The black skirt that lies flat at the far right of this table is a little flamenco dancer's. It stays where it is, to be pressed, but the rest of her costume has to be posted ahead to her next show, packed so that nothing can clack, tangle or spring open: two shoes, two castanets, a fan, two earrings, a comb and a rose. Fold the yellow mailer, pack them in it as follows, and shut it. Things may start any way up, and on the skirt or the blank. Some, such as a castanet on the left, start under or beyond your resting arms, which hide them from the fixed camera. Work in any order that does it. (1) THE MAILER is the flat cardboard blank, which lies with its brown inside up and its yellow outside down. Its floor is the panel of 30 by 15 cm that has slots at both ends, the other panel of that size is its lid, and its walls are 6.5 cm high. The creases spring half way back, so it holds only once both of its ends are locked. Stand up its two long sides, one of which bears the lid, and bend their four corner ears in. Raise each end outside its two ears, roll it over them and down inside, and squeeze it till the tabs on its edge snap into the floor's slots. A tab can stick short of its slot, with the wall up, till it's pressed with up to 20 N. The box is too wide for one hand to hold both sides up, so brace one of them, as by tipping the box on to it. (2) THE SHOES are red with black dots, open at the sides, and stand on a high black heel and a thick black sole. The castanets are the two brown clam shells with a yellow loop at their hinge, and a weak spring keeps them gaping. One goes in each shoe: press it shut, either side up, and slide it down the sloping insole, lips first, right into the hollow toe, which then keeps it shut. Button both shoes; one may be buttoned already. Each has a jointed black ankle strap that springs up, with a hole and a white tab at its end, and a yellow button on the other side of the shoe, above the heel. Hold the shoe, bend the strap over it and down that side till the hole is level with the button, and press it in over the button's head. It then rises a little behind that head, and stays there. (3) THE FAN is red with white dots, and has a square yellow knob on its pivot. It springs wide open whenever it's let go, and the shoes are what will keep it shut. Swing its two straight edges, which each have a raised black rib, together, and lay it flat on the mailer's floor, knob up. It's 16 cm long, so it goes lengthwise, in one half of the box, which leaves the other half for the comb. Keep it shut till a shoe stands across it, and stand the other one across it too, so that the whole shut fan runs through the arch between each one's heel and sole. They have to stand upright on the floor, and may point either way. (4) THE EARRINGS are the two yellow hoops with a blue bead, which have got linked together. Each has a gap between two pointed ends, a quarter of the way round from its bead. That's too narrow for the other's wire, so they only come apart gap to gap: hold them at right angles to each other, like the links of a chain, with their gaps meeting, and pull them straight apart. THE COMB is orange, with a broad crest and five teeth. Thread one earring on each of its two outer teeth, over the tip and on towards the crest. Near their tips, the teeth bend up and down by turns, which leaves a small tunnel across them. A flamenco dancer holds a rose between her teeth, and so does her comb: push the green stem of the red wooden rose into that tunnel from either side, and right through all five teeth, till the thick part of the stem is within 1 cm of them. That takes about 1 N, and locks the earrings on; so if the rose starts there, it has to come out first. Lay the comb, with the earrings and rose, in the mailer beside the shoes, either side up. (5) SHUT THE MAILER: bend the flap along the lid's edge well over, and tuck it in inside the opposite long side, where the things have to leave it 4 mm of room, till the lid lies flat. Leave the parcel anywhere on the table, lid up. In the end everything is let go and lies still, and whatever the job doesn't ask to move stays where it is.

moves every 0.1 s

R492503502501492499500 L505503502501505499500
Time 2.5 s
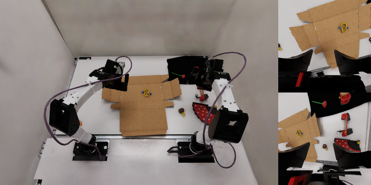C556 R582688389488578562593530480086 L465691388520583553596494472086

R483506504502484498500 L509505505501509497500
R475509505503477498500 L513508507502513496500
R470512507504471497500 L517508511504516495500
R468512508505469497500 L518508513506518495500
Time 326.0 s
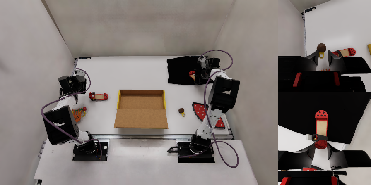C556 R606718420489579561596493527038 L400701401502549587596524485034

R480471485503469494490 L512499492487512517490
R480473485503469496490 L513500490487513516490
R479473484503469497490 L514502489486514516490
R479473484504470498490 L515504488485515516490
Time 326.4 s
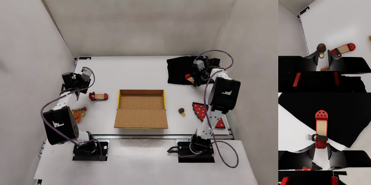C556 R602718415475582552584491554038 L405699401506558581588536468034

R479474482504470499490 L515504488484515516490
R478475481504471501490 L516505488484516516490
R478476480505471502490 L515508487483517516490
R479477480505472503490 L514512486482517516490
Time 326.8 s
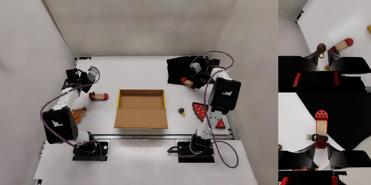C556 R597717410464583543568492573038 L410697401509566574575544452034

R479477479506472504490 L514514485481518516490
R479477479506473505490 L514514484480518516490
R479476479506474507490 L514513484480519516490
R478476479507475508490 L513513484480519515490
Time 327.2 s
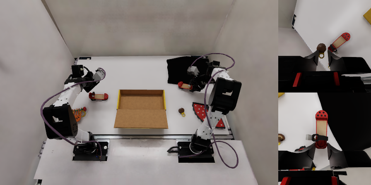C556 R594717405454582534552494585038 L415697400511575565561547436034

R478476479507476510490 L513514484480520515490
R478477479508477511490 L512514483479521515490
R477478478507478512490 L511514482479521515490
R476479478507479514490 L510514482478522515490
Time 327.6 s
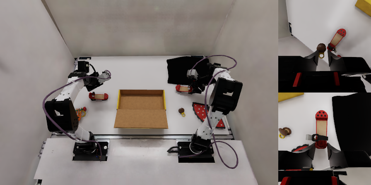C556 R590716400443578526534494594038 L419698400511584553541544420034

R476480477507480515490 L509515481478522515490
R482490485504486513490 L513518480477522514490
R488500491501491510490 L516522478477521512490
R492507497499495507490 L517530477478517509490
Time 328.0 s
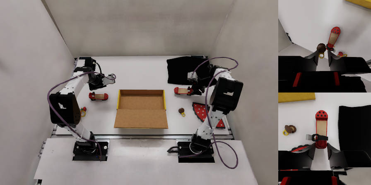C556 R587717396434573519519492598038 L425701400510593536517534407034

R494508499498498506490 L514534477479513507490
R495504500499499505490 L510534479481509505490
R496500501500499505490 L507530482484507504490
R497499503500499504490 L503524484486505504490
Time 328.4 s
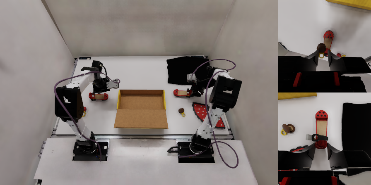C556 R587722396433573515518496598038 L430710398509597522507522403034

R498499503500500504490 L500519485488503503490
R498499501500500503490 L498516486489502503490
R497498500500500503490 L497515486489502503490
R498499500 L497514486490502503490
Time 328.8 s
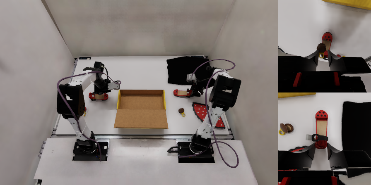C556 R587723397433573515518497598038 L430714397509598518507518402034

R498501500 L497514486490502503490
R498503500 L497514485490502503490
R498503499499499502490 L497513485490502503490
R498503499 L497510486491502502490
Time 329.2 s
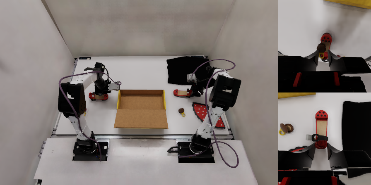C556 R587723397433572514518497598038 L430717397508598515506515401034

R498503499 L497507486492502502490
R498503499 L498505487493502502490
R498503499 L498504487493502502490
R498503499 L498504487493501502490
R498503499 L498504487493501502490
R498503499 L498504487493501502490
R498503499 L497504486493501502490
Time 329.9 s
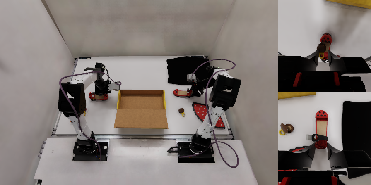C556 R587723397432572514518498598038 L430717397508599515506514401034

R498503499 L497504486493501502490
R498503499 L498504487493501502490
R498503499 L498504488493501502490
R498503499 L498504488494501502490
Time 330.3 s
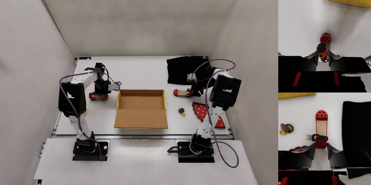C556 R587723397432572514518498598038 L430718397507599514506513401034

R498503499 L498504488494501501490
R499503499 L498504488494501501490
R498503499 L499504488494502501490
R498503499 L499504488494502501490
R498503499 L499504488494501501490
R499503499 L499504488494501501490
R499503499 L499504488494501501490
R498503499 L499504488494501501490
R498503499 L499504488494501501490
R498503499 L499503489495501501490
R498503499 L499502492496501501490
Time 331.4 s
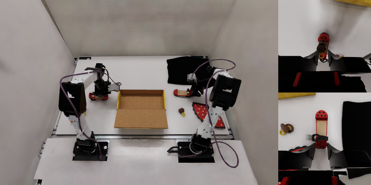C556 R587723397432572514518498598038 L429718395507599510506510401034

R498503499 L499501495
R498503499 L500501497
R499503499
R499503499
R498503499
R498503499
R498503499
R499503499
R498503499 L499500499
R498503499500500501519
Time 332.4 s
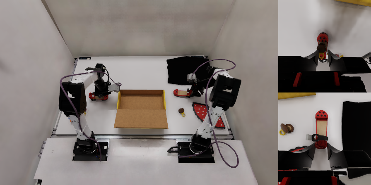C556 R587723397432572514518498598039 L429718394506599509505509401034

R498503499500499501519
R501487498504500499516 L500500499
R502467495508501498500 L500500499500499500490
R502462494508502497500
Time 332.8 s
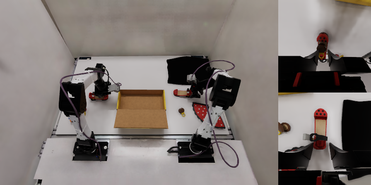C556 R588725398432572515517496598056 L429718394506599509505509401034

R503449494512503496500
R504443494514503495500
R502455492511503496500
R499465489506506496500
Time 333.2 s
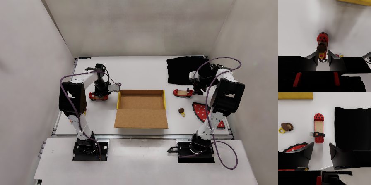C556 R589712398436572526518482597056 L429718394506599509505509401034

R495477486501509496500
R491486483498514495500
R490487484498517494500
R486488486500519494500
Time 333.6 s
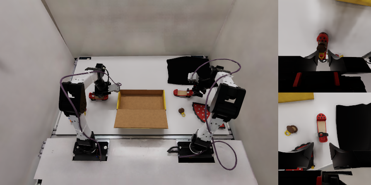C556 R587710393442576530527483595056 L429718394506599509505509401034

R486489488500521494500
R488492489501523496500
R490492491502524497500
R491492492504525498500
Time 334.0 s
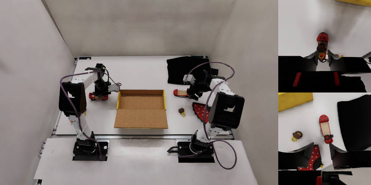C556 R583711387452579538542483589056 L429718394506599509506509401034

R491492492505525499500
R490491493507526501500
R490491494508526503500
R490491495510526505500
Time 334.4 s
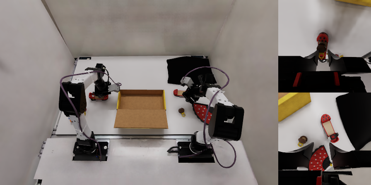C556 R579713382461578548559481579056 L429718394506599509506509401034

R491491496511526506500
R491490496512526508500
R491489497513527510500
R490488497515527512500
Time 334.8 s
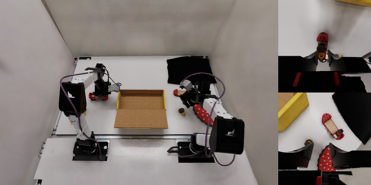C556 R575715378467574558573481566056 L429718394506599509506509401034

R490488498516526514500
R491489498517526516500
R492488499517525518500
R493492497513519515500
